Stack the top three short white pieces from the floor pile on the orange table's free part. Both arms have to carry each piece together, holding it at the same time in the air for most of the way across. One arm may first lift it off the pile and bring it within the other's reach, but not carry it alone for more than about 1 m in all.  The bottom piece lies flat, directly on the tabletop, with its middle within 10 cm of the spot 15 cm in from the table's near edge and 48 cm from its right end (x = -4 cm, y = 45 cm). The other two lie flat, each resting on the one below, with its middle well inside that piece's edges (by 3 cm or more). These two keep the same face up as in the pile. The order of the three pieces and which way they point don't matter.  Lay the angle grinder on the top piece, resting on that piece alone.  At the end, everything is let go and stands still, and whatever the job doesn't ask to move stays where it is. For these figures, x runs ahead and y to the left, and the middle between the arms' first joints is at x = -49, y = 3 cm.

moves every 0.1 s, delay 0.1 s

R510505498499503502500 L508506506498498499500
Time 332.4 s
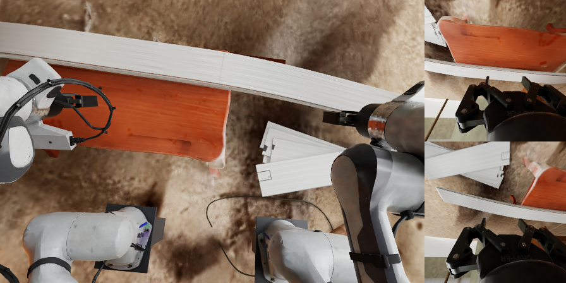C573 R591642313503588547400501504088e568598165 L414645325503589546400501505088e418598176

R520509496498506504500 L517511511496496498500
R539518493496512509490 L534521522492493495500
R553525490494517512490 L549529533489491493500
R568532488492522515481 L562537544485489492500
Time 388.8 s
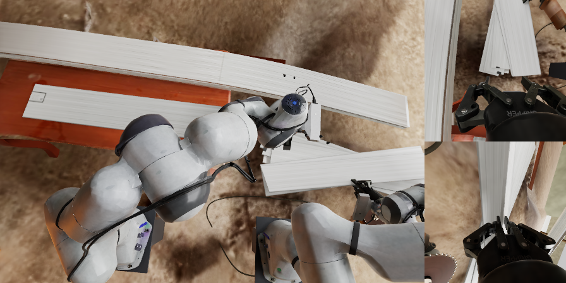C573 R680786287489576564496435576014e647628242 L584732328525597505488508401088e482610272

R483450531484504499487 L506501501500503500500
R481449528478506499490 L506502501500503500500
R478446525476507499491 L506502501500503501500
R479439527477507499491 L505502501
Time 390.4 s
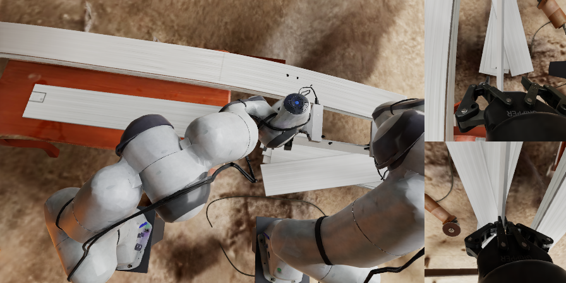C573 R673740317498599511516490598009e603593271 L585732327525597505485508401088e482611272

R491474490 L502504501500501500492
R490481492 L501503501500500500492
R491485493 L501501500500500500471
R493487493 L501500500500500500478
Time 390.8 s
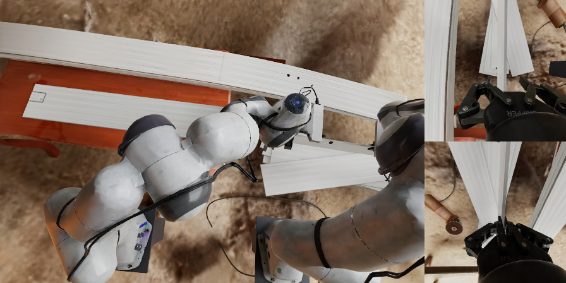C573 R673735316497599511516489598008e601590268 L586733327524597504485508402079e482612273

R494487493 L500500500500500500480
R495487493 L500501500500500500495
R495487493
R495487494
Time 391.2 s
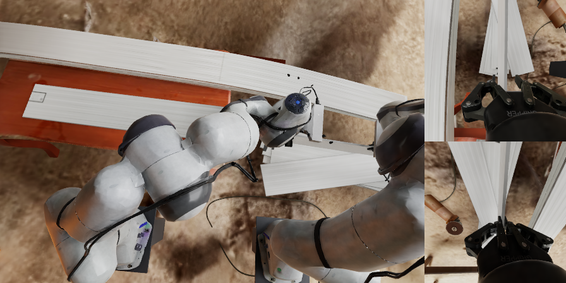C573 R673735315497599511516490598008e601590268 L586733327524597504485508402058e482612273

R495487494
R495487494
R495487494
R495487494
R495488495
R495490497 L500500500500500499460
R497494498 L500499500500500499460
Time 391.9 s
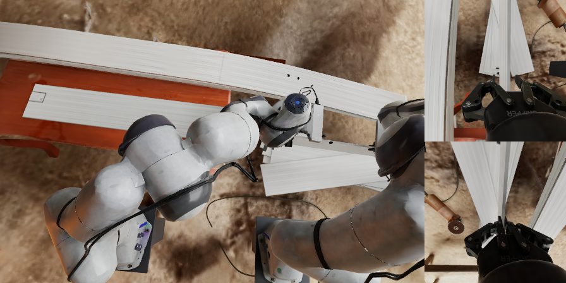C573 R672733314496599510515491598008e600589266 L586733327524597504485508402057e482612273

R498498499 L500499500500500499460
L500499500500500499460
R501502500 L500499500500500499474
R502503500 L500499500500499499486
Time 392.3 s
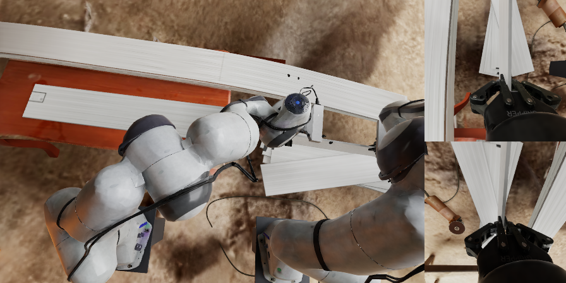C573 R671731314496599510516490598009e599587265 L586733327524597504484508402012e482612273

R502503500 L500499500500499499492
R502503500 L500499500500499499492
R502503500 L500499500500499499492
R502503500
R502503500
R502503500
R502503500
R502503500
R502503500
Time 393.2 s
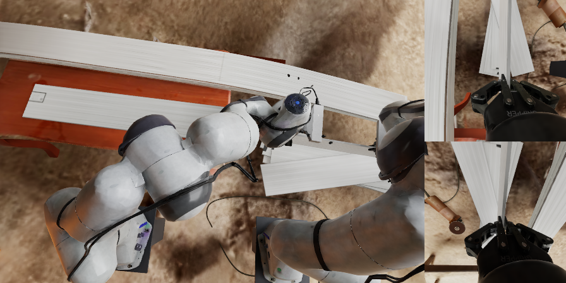C573 R671731314496599510516491598008e599587265 L586733327525597505484509402009e482612273

R502503500
R502503500
R502502501
R502502501
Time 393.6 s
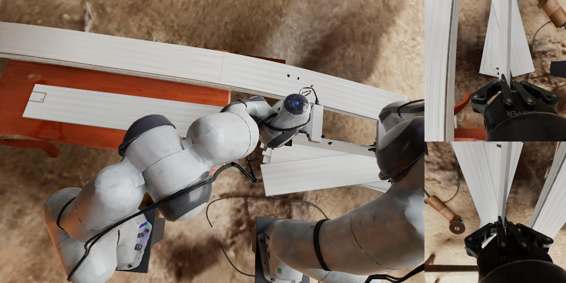C573 R671732314496599510515491598008e599588265 L586733328525597505485509402009e482612273

R502502501
R502501501
R502501501
R498488502 L497489501
R494474502 L494479502
R487452505 L487458505
R480432508 L480439507
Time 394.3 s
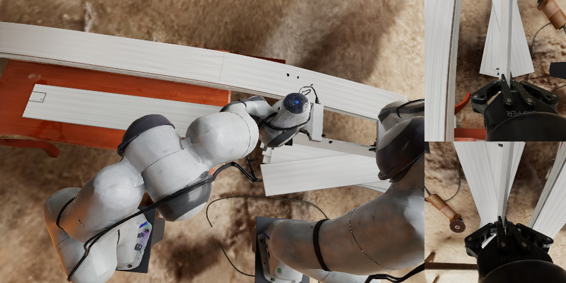C573 R671730314497600508514492599009e598586263 L586731328526596505486509401009e481610273

R469415513 L469422511
R460405515502502501491 L460412513
R449405519503502501491 L450413518499502501492
R442409523503502501491 L443418522
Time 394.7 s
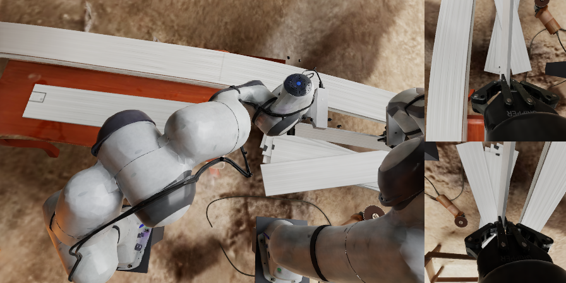C573 R666708319498600507513494599009e591579252 L581710333527596506487509401009e473600271

R435421529503502501491 L435429527
R431430534503501501491 L431438531500502501492
R426443541503501501491 L426451537
R424452546503501501491 L424460540501502502492
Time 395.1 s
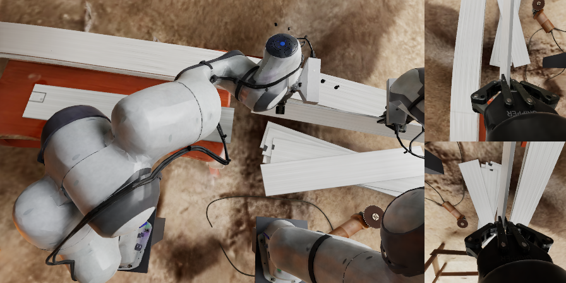C573 R649685329499600509514491599009e584573236 L564687344528596506487510401009e460588268

R423463551503501500491 L422472544
R423471554 L422480546501502501492
R423477556502500500491 L422488547501501501492
R424481558502500500491 L423492548
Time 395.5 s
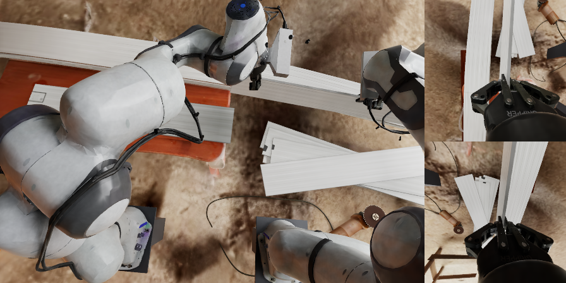C573 R626676345499599512513488598009e580573233 L542677360528596508487512402009e450583267

R425485560 L423494549501501501492
R425487562502501501491 L423495550
R423488562 L421495550502501502492
R421488561502501501491 L420495550502502502492
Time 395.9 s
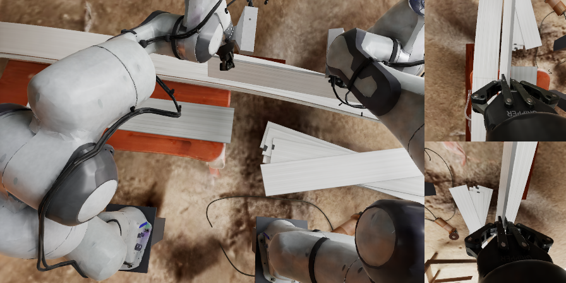C573 R604672361500599514512486598009e577573239 L519675376529595510488514402009e444582269

R419488557502501501491 L418494547502502502492
R417488554502502501491 L416495545502502502492
R415489548502502501491 L414496540501503502492
R413490543502502501491 L413497536501503501492
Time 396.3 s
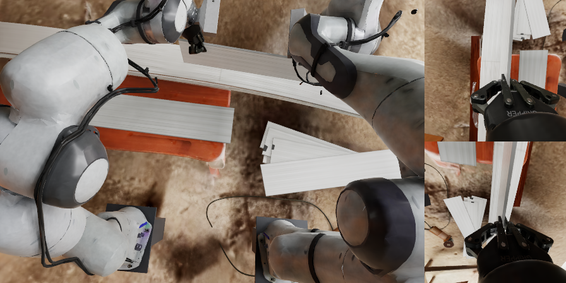C573 R579671377499599517511483598009e573576249 L494672391529595514490517402009e438582272

R411491535502502501491 L411499529501503501492
R410492530502502500491 L409501524501503501492
R408494522503502500491 L407502515502503501492
R406495516503502500491 L406503508502503501492
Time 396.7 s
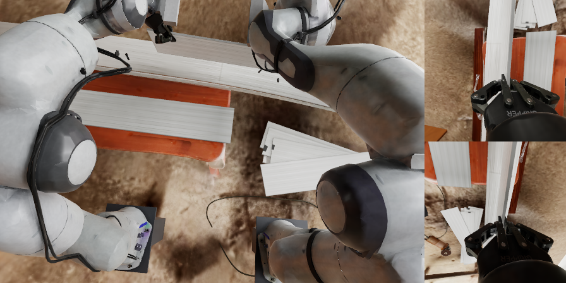C573 R551670386499598520511480597009e568579257 L466672400529594516490520403009e432582274

R405496507504501500491e473510514 L405504499503502501492
R404497500504501501491e471509510 L404505490503502501492
R404498492504500501491 L403505481503501501492
R405497485504500500491 L404505474504501501492
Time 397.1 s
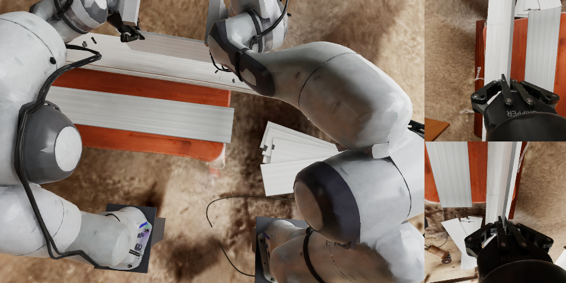C573 R522671387500597523511477597009e560581261 L437673401529594519489523403009e426581273

R407497479504500500491 L406506468504501501492
R408498475505501500491 L407506464504501501492
R408500473505501501491 L408507462504501501492
R408501472505501501491 L407507461504501501492
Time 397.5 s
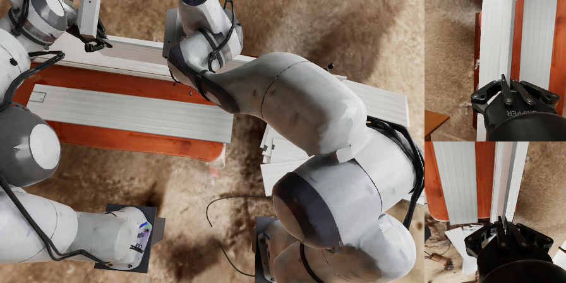C573 R493673380501596527510473596009e552583261 L408675393529593523490526404009e419579269

R408502473504501501491 L407508461504501501492
R408502474504501501491 L407508462504502501492
R408504475504501501491 L407510464504502501492
R409507476503501501491 L408513466504502501492
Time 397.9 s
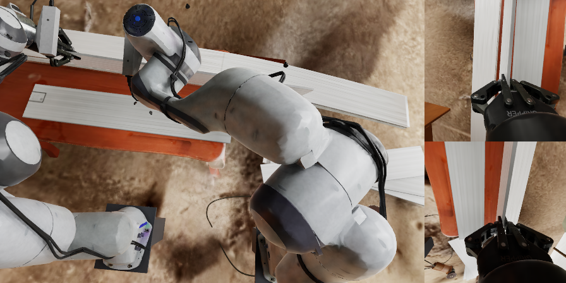C573 R465676369500595532509468594008e542587262 L380677382529592527491531405009e413578265

R409512478503502500491 L408520469504502500492
R409518480503503500491 L408526473504503500492
R415522485503503500491 L414530481503503500492
R420525489503504501491e443556505 L420531488502504501492
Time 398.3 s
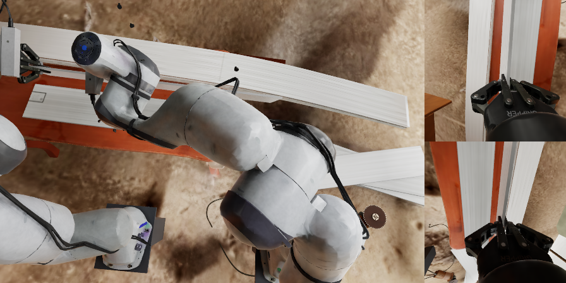C573 R438680360500593536507464593008e530595263 L353682371529590533493536407009e407579266

R434522495503504501491e449554503 L434529495501504501492
R445519499503504501491 L445526500501505501492
R459512500501504501491 L459520502500505501492
R469507501500504502491 L470515503500505501492
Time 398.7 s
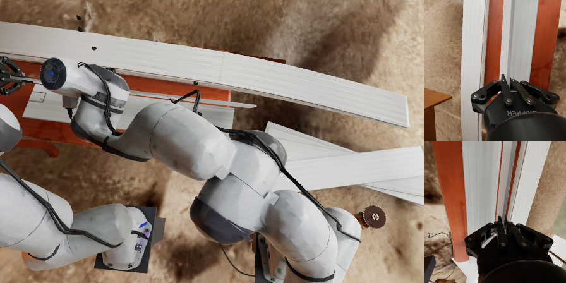C573 R419688356501592540507460592008e517608263 L333689366529589536493539408009e400584273

R481501504499503502491 L482509505500504500492
R489497504499503502491 L490505505499504500492
R494495503498503502491e493509498 L495503505499504500492
R496494502498503502491 L497502504499505500492
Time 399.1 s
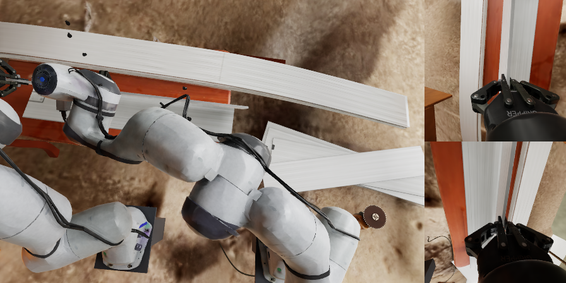C573 R414691356502591541507459591008e512615264 L328692367529589536493540408009e397587276

R497494501498503502491 L497503503499504500492
R497495500498502502491 L497504502499504500492
R496496500498502502491 L497504502499504500492
R496496500498502502491 L497504502499504500492
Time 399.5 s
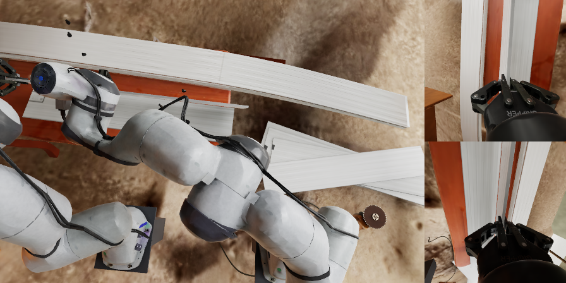C573 R414690357502591541508459591008e511615263 L328691367529589536493540409009e397587276

R496496500498502502491 L497504502499504500492
R496496500498502502491 L497504502499504500492
R496497500498502502491 L497504502499504500492
R496497500 L497504501499504500492
R497498501 L497505500499503500492
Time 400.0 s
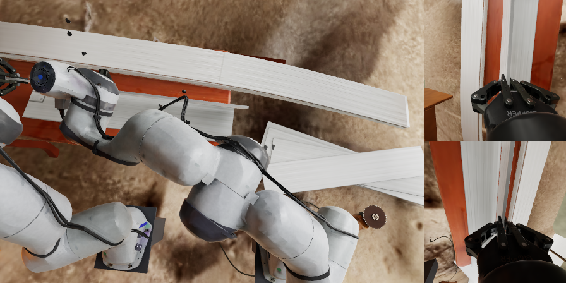C573 R414690357502592540509460591008e511615263 L328691367529589536492540409009e397587276

R497498501 L497504500
R498498501 L498503500
R498498501 L498501499
R498497501 L498501499
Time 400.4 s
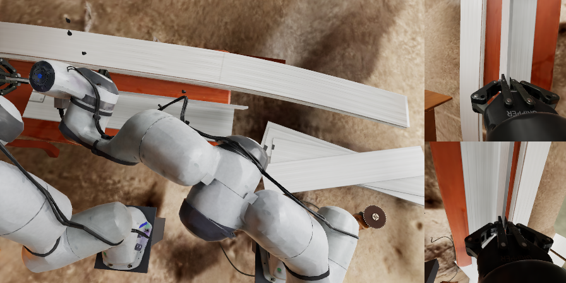C573 R413690357502592540510460591008e511616263 L328692368530589535491539409009e396588277

R498498501 L498501499
R498498501 L498501499
R499498501 L498501499
R499498501 L498501499
R499498501 L499501499
R499498501 L499501499
R499498501
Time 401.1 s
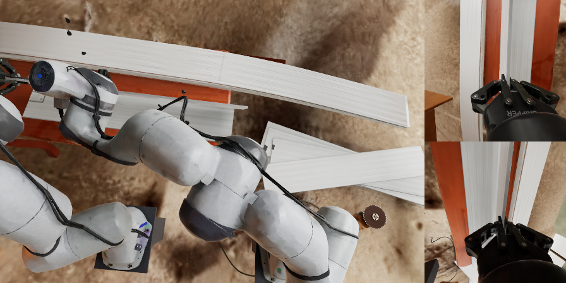C573 R413690357502592540510460591008e511616263 L328692368530589535490539409009e396588278

R499498501
hold
hold
hold
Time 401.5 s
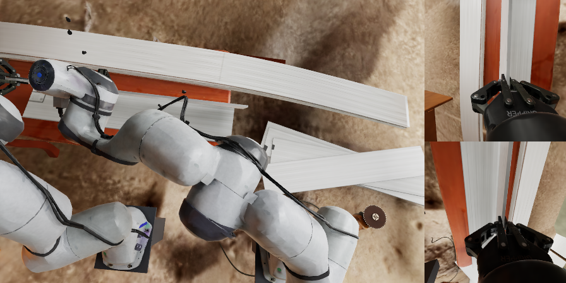C573 R413689357501592539510461591008e511616263 L327692368530589535490539409009e396588278

hold
hold
R501510507 L501510507499501501492
R502521514 L502519514
R501527514 L502523514
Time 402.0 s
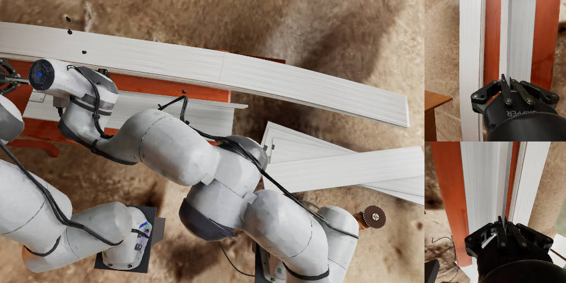C573 R413690357501592539510461592008e511617264 L327693368531589534490539408009e396589278

R500530512 L500524512
R499527509 L499519508
R498521505e493509496 L498513505
R499513503501499501531e494505495 L499505504
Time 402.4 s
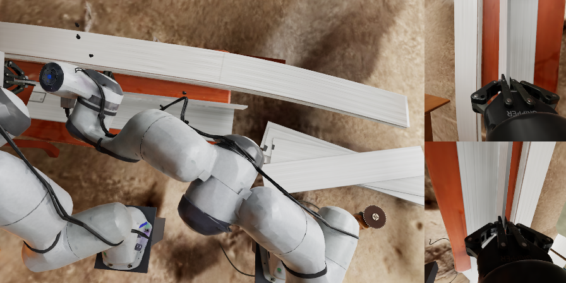C573 R413697359502592538510462592008e509620265 L328701370531590532488537408009e395592282

R499506503501500500531 L500499504
R500503501501500500531 L500496503
R500505500500500500522 L500495503
R502510498499500500511 L500494504
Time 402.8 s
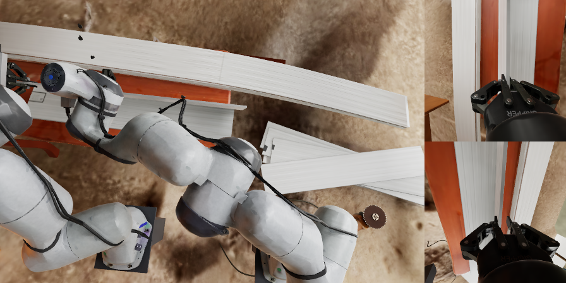C573 R413697361501592540510460591034e508621264 L328703370530590532488537408009e395593283

R503513497 L500494504
R500500500500500500500 L500500500500500500492
hold
hold
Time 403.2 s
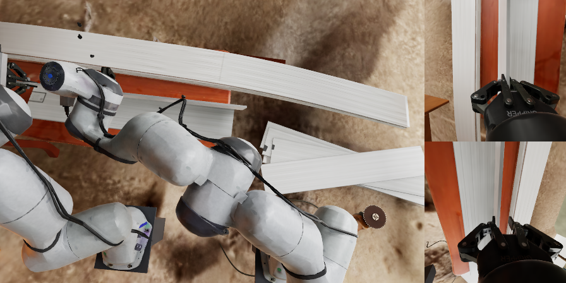C573 R412695362500591541511460591040e508621264 L328703370530590532488537408009e395593284

R503507497
R504510497 L500498501
R504510497 L500497501
R511506496498500498508 L500496498505500500519
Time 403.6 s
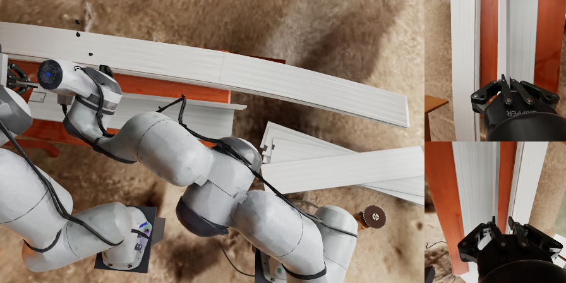C573 R412694362500591541511459591040e508621264 L328703370530590532488537408009e394593284

R518503496498500498508 L500495495510500499519
R525499496498500498508 L500494491514500499492
R531495494497500498500 L502494486516499498481
R533493491497499498500 L505498480520498497475
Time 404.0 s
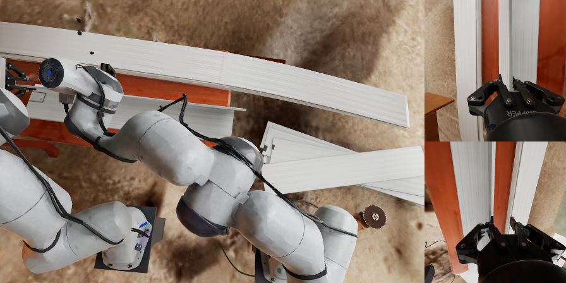C573 R414693363501591541511459590048e509620264 L326704370531587538487544411018e393593283

R533493490497499499500e515461482 L508500476523498497490
R533494489497499499500e515462481 L508508471526497496492
R534495488497499499500 L508512469527497496492
R526501487497499499500 L508518469523497496495
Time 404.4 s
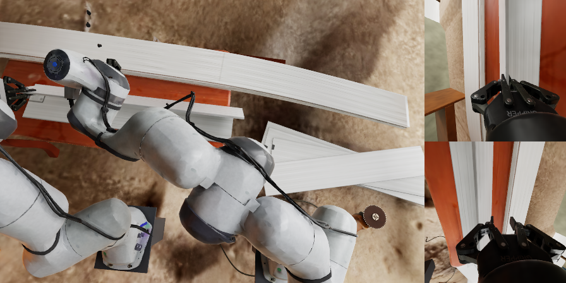C573 R421688364502592540511460591048e512612262 L324708364534575557488564424009e389593279

R518505487 L509524469519498496495
R512508488 L509522476513499497495
R508510489e501491489 L509529479508500497514
R506511490e499493489 L508538480503500498500
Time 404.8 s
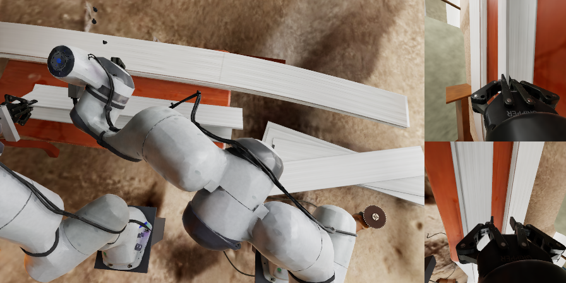C573 R425686363502592539510461592048e514608260 L323714356534561572491578438009e383594275

R506510491 L508536482
R505510492 L508534486500499498493
R505511493 L507526492501499498490
R506511494 L506517496501499498492
